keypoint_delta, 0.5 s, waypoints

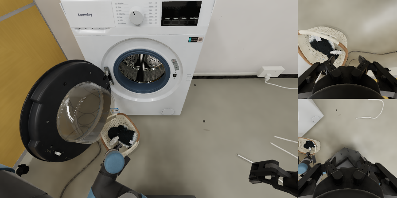R 280 371 9, -1 100 1, 80 1 -60, 85. L -247 791 208, -35 87 34, -58 9 -81, 85. Camera 981, -2 79 61, 100 3 0

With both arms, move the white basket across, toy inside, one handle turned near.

R468536671470486505500507565 L500500500500500500500500500
